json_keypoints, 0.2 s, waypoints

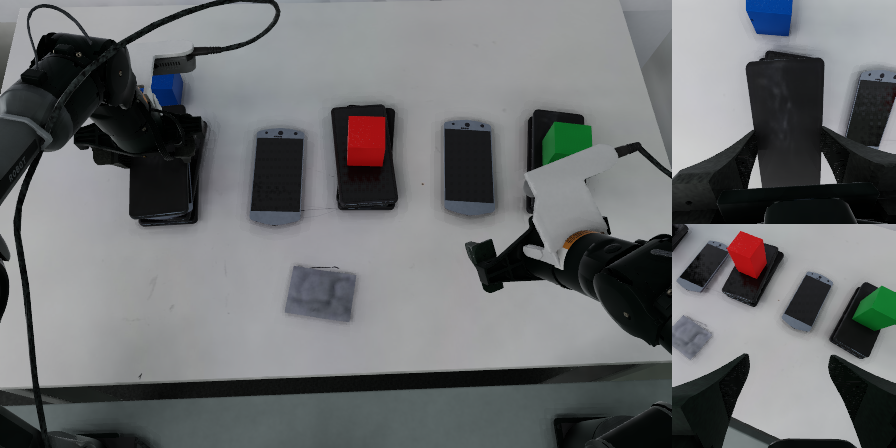R 230 -199 115, 52 20 -83, 37 -93 1, 93. L 364 226 86, 14 1 -99, 9 -100 0, 73. Camera -13 11 728, 40 -2 -92, -2 -100 1
{"right": {"points": [166.6, -223.1, 214.3, 208.8, -146.4, 114.8, 250.2, -251.2, 115.4]}, "left": {"points": [347.3, 225.0, 205.1, 367.8, 180.0, 86.3, 359.6, 272.4, 86.1]}}

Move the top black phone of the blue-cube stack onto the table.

{"right": {"points": [167.3, -222.9, 215.2, 208.9, -145.7, 115.5, 250.5, -251.6, 115.8]}, "left": {"points": [304.9, 213.8, 205.7, 324.4, 172.4, 86.4, 316.3, 259.7, 87.0]}}
